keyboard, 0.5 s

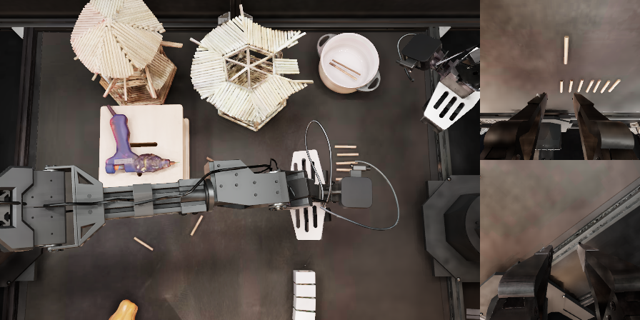R 365 764 220, 2 100 -2, 64 1 77, 25. L 166 810 60, 54 84 1, -1 0 100, 32. Camera 871, 1 99 16, 100 -1 0

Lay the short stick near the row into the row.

L> a48 r20 s5 j1
